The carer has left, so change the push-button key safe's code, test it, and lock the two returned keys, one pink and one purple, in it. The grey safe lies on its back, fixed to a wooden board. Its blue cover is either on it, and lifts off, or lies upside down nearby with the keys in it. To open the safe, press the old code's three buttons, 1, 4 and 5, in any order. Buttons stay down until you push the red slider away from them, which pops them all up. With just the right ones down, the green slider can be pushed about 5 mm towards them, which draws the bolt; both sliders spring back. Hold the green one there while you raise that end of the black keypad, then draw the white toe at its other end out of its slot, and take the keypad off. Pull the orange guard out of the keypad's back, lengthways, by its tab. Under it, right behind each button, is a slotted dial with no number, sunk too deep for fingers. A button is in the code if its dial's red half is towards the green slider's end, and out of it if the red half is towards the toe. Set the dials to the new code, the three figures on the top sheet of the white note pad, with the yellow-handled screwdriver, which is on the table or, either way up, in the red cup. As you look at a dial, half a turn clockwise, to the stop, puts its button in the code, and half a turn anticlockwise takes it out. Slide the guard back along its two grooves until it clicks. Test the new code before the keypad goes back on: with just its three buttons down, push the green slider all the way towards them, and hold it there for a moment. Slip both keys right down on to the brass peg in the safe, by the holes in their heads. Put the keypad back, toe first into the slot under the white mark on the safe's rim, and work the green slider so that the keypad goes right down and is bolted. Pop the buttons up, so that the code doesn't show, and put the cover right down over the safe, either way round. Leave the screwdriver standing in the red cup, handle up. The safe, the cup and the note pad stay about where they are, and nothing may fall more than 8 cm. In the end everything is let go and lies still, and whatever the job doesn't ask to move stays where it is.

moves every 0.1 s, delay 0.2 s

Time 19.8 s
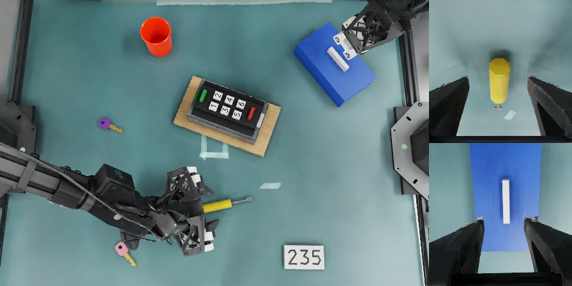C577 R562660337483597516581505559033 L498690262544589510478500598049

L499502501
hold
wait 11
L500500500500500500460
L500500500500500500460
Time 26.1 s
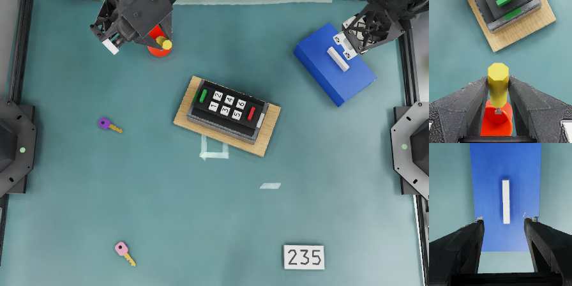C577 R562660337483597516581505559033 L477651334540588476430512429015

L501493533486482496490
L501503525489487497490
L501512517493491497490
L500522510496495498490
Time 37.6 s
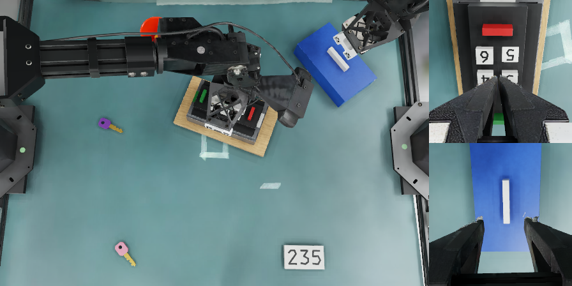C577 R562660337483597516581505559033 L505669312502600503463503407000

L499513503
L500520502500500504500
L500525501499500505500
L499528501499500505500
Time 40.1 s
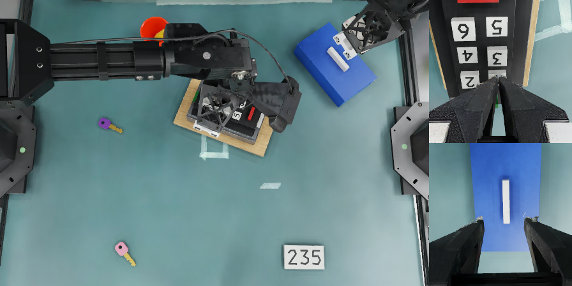C577 R562660337483597516581505559033 L497674310484599500464494407000

L499495501500500500500
L500486501500500498500
L500479501500500497500
L498479505499499490523
L497483509498499483523
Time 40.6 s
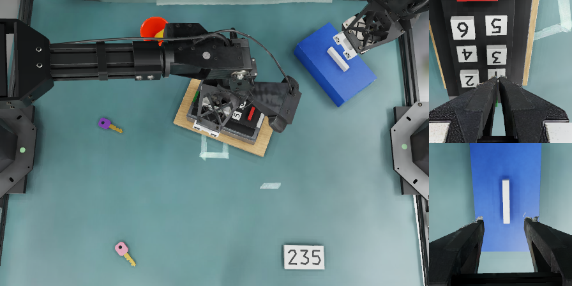C577 R562660337483597516581505559033 L497672310485599500464494407000

L497490512498499482536
L496496513498498485522
L496500509499498491511
L498505506499499495509
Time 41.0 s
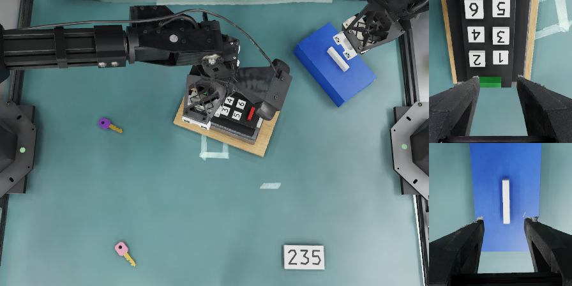C577 R562660337483597516581505559033 L496665312503600498465500406036

L498510504499500499509
L499511503499500500505
L499509504
L499507503
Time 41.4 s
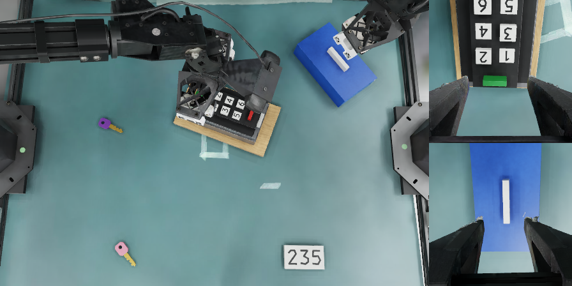C577 R562660337483597516581505559033 L496666313510599498466501406049

L499506504
L499506504
L499506503
L499506503
L499506503
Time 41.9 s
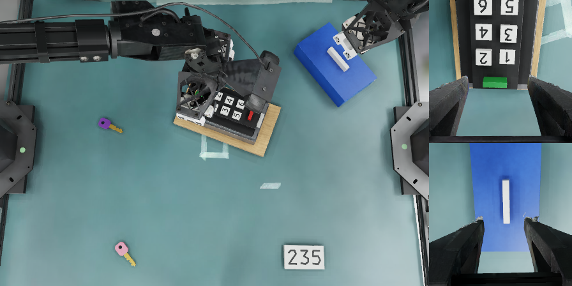C577 R562660337483597516581505559033 L496666313511599498466501406049

L499505502
L499504501
L500504500
L500504500
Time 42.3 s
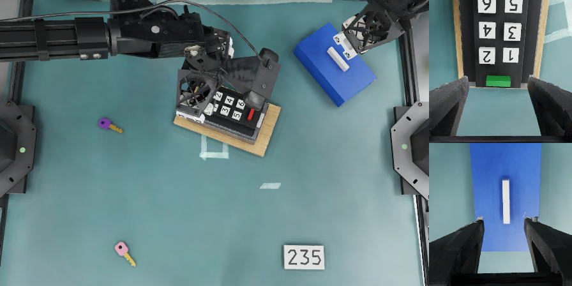C577 R562660337483597516581505559033 L496667314511599497466501406049

L500502500
hold
hold
hold
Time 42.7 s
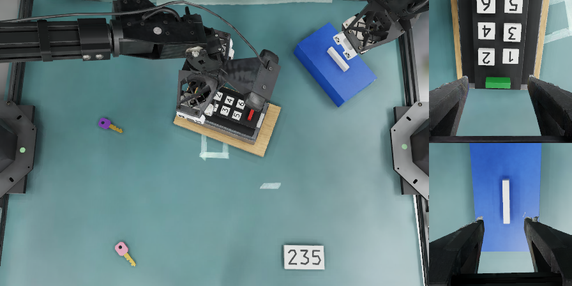C577 R562660337483597516581505559033 L496668314510599497466501406049

L493502502502501503500
L489502505503502506500
L488503504503502507500
L492506503502502505500
L497508501
L499508500500501502500
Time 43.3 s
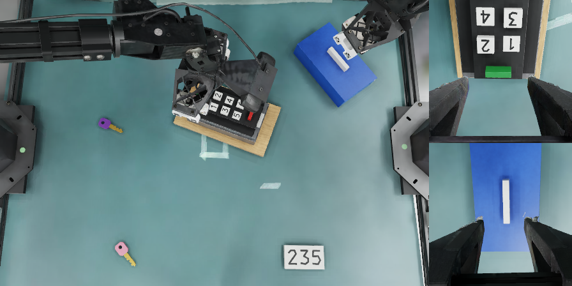C577 R562660337483597516581505559033 L492669315504600499465501406049

L500509500
L500509500500500502500
L500509500
L500506500
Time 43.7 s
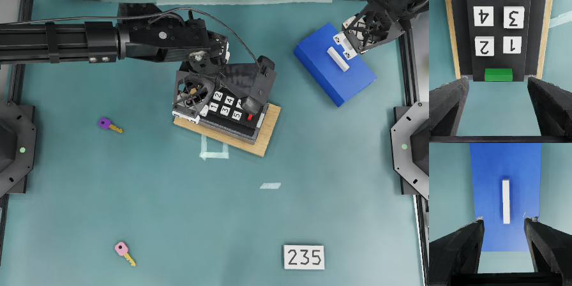C577 R562660337483597516581505559033 L492672315501600499464500407049

L500503500
L499502499
hold
hold
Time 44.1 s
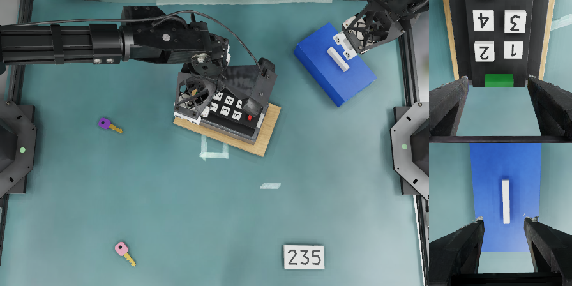C577 R562660337483597516581505559033 L492673315501600499464500407049

hold
L499501499500500501460
L500499499500500501460
L500499499500500500464
L501499499500500500478
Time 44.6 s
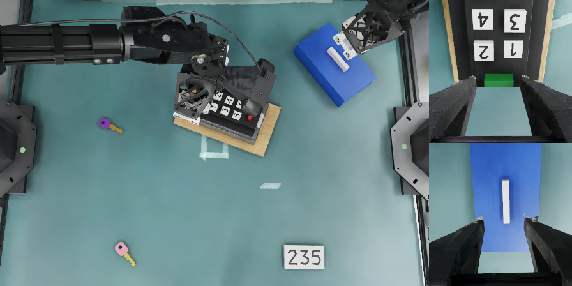C577 R562660337483597516581505559033 L492674315500600500464500407030

L501499500500500500478
L500500500500500500478
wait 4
L503499499499500499490
L505500498499500498490
L507499497498499497490
L509500497498499496490
L507500497499499497490
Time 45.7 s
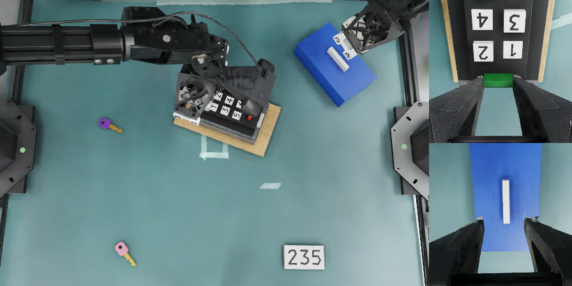C577 R562660337483597516581505559033 L492674315501600499464499407023

L505499498
L504497499499500497490
L504494499499500497490
L504492500500500497490
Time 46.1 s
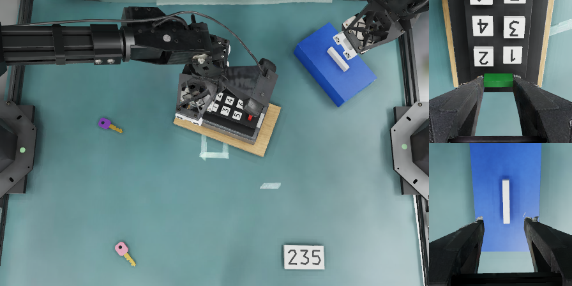C577 R562660337483597516581505559033 L493674315502600498464499407023

L504489499500500496490
L504487499500500496490
L504485499500500495490
L504485499500500495490
L504486499500500495490
L504487499500500496490
L503488499500500496490
L504488499500500496490
L503488499500500496490
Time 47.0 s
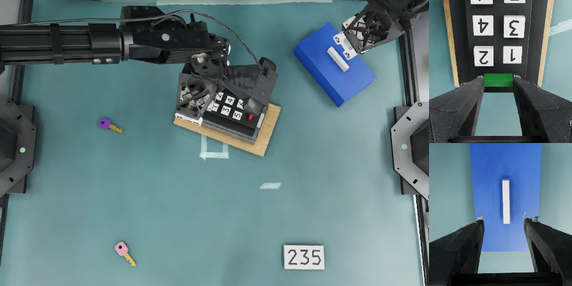C577 R562660337483597516581505559033 L493673315503600498464500407023

L503490499500500497490
L502494500
L501498500
hold
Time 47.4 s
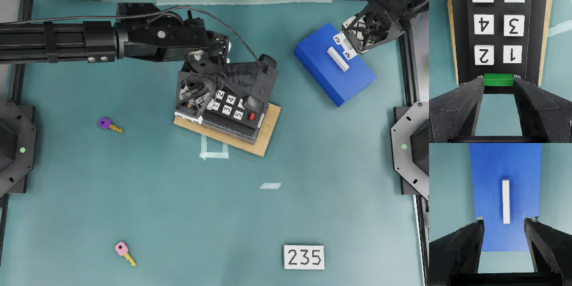C577 R562660337483597516581505559033 L494670315506600498465501406023

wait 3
L497500502501500502490
L493500503501501504490
L494500503501501503490
L495501502
L496503501
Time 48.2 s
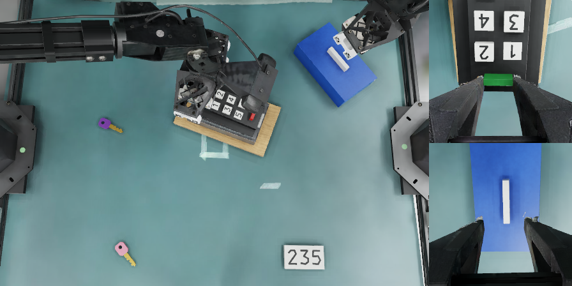C577 R562660337483597516581505559033 L493670315504600499464501407023

L497504502501500503490
L496505502501500503490
L496507501500500503490
L497506502500500503523
L497506501500500503523
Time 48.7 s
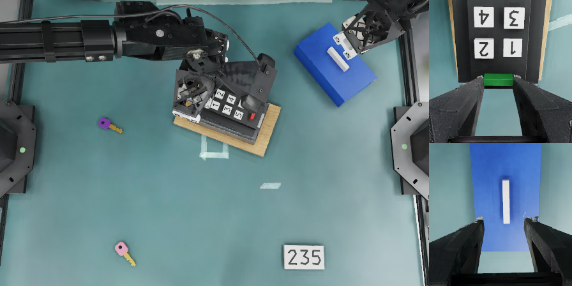C577 R562660337483597516581505559033 L493670315504600499464501407023

L497507501500500503519
L498507501
L498507501
L498507501
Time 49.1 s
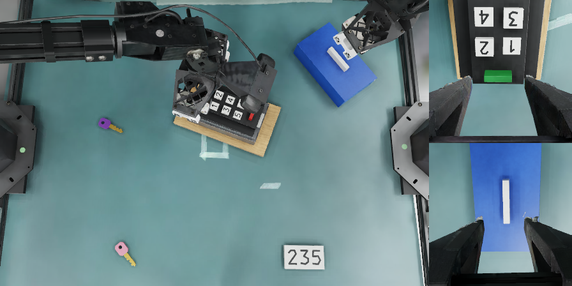C577 R562660337483597516581505559033 L493670315504600499464501407044

L498506501
L498505501500500502522
L499504501500500501522
L500502500500500500512
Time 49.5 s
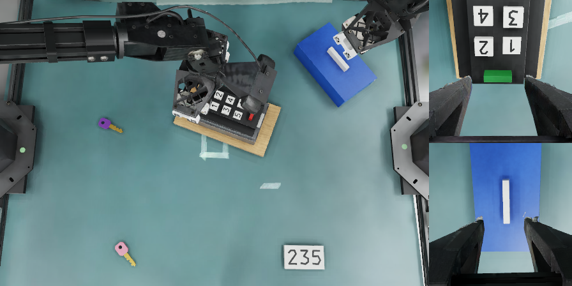C577 R562660337483597516581505559033 L492670315502600499464500407049

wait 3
L500488499501500497500
L501475499501500494500
L512476495501500496500
L519482492502500498500
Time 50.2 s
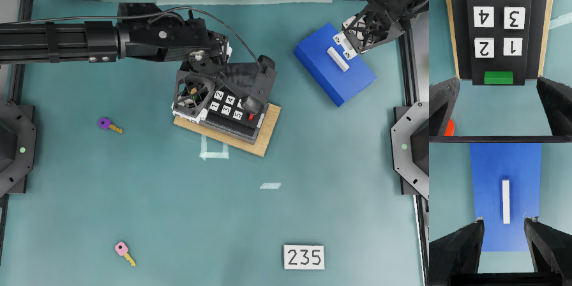C577 R562660337483597516581505559033 L492670315503600500464501407065

L522490490502500500500
L519497490501500502500
L514502493
L511504496500500502500
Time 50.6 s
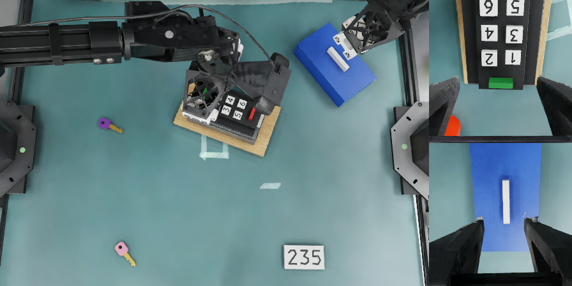C577 R562660337483597516581505559033 L498665313504600502464503407065

L508505497500500503500
L507504497
L507503497501500501500
L506504497501500501500
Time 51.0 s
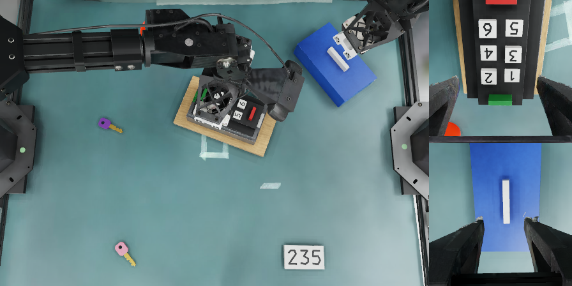C577 R562660337483597516581505559034 L502667312501600501464502407065

L506503496500500502500
L505501497
L503499498
L502498498
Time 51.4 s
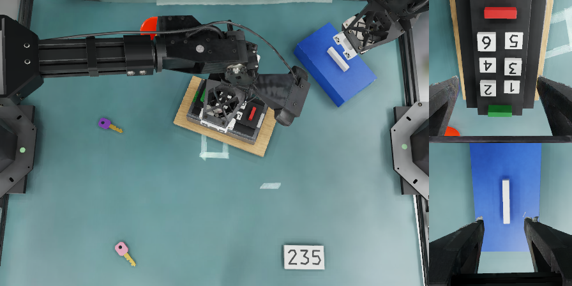C577 R562660337483597516581505559034 L503669311498600502464501407065

L501497498
L501497499
L501497499
L501497498
L501498499
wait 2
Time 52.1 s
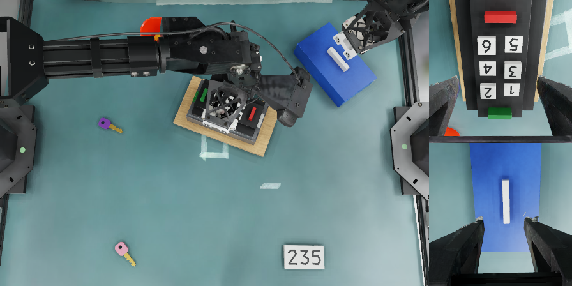C577 R562660337483597516581505559034 L504669311498600502464501407065

hold
L500501499
L501503499500499500500
L501508499
L500511499499500501500
L499514499
L498511500
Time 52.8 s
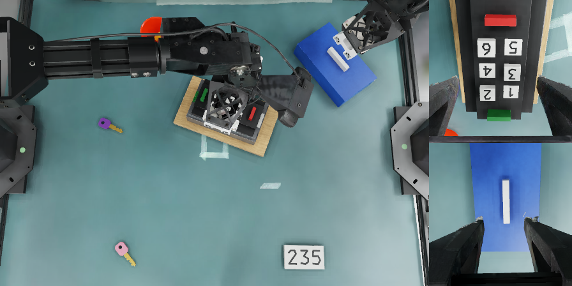C577 R562660337483597516581505559034 L505670311499600502465501406065

L497511500500500503500
L497512500500500503500
L497514500500500503500
L498512500
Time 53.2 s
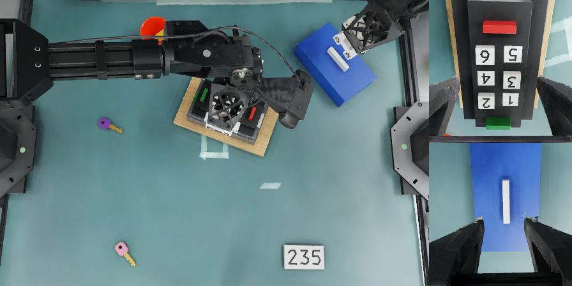C577 R562660337483597516581505559034 L505672310497600501465500406065

L498509500
L497507500
L497505500
L497505500
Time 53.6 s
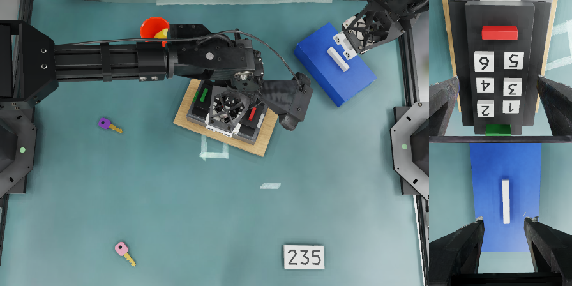C577 R562660337483597516581505559034 L505674310497600501465500406065

L496506500
L497505500
L497505500
L498503500
L499502500
hold
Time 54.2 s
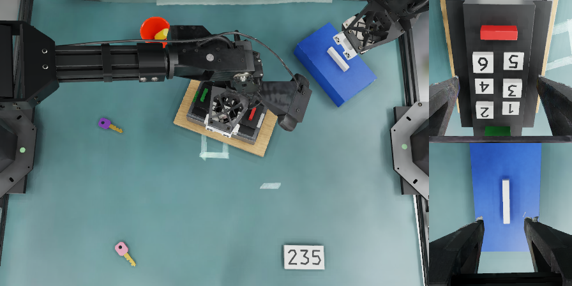C577 R562660337483597516581505559034 L504675311496600501465500406065

hold
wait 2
L500500500500500501460
L500500500500500501460
L501498500500500500460
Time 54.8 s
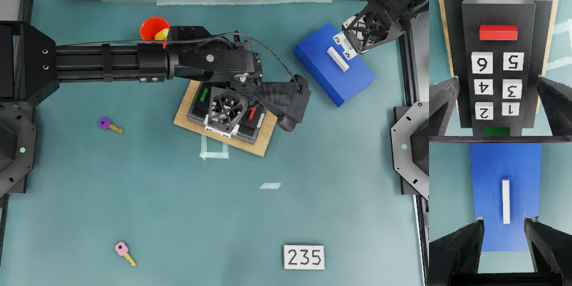C577 R562660337483597516581505559034 L504676311495600501465499406059

L502498501500500499460
L502498501500500499460
L501498500500500500460
hold
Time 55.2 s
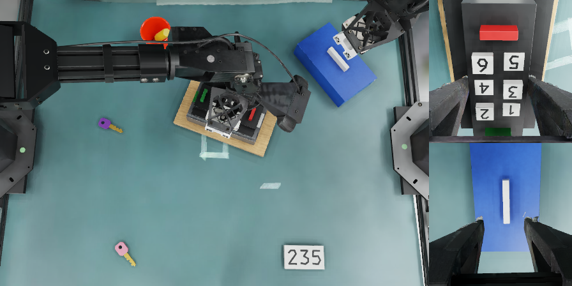C577 R562660337483597516581505559034 L504676311495600501465499406048

hold
hold
hold
hold
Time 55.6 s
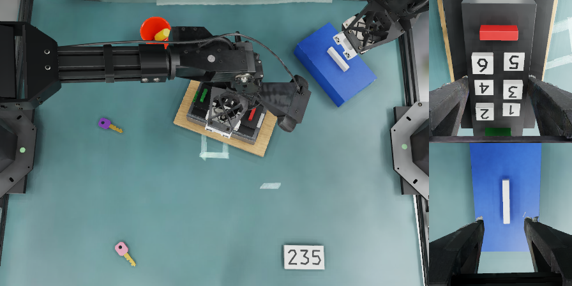C577 R562660337483597516581505559034 L504676311494600501465499406048

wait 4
L501497500501500502490
L501496500502500505490
L501494500503500507490
L501493500503500507490
L501493500503500507490
L500492500503500508490
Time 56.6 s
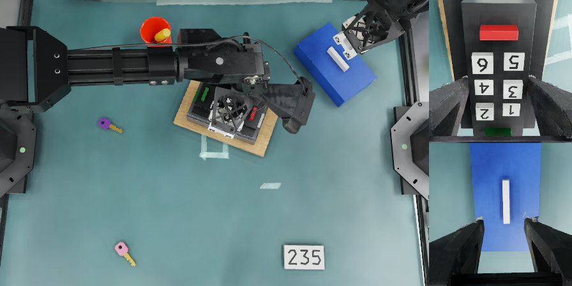C577 R562660337483597516581505559034 L504674311488599503465499406048

L500495500502500505490
L500497500
hold
hold
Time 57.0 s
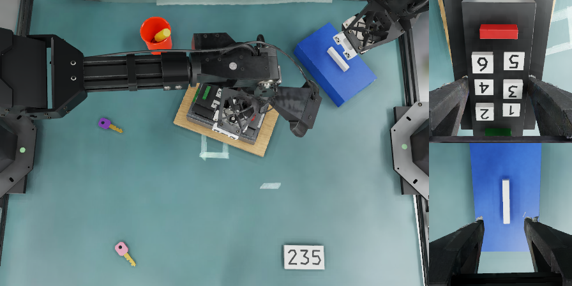C577 R562660337483597516581505559034 L504673310480598506464498407048

hold
L498497501501500501490
L495497502502500502490
L493497503502500503490
L492497503502500504490
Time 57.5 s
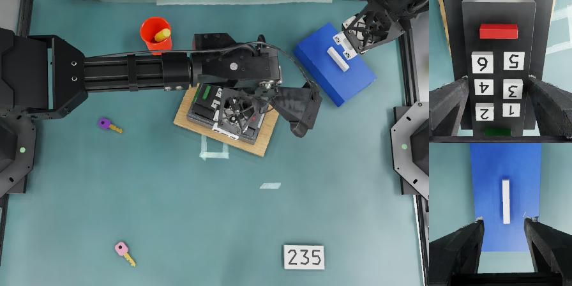C577 R562660337483597516581505559034 L504672311480598507464499407048

L494497502501500503490
L497498501
L499490500500500499490
L498481501501500497490
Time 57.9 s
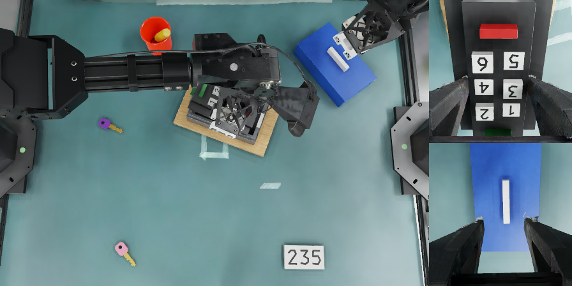C577 R562660337483597516581505559034 L502672311477597508465499407048

L498474500501500496490
L498467501501500494490
L498474500500500496490
L498482500
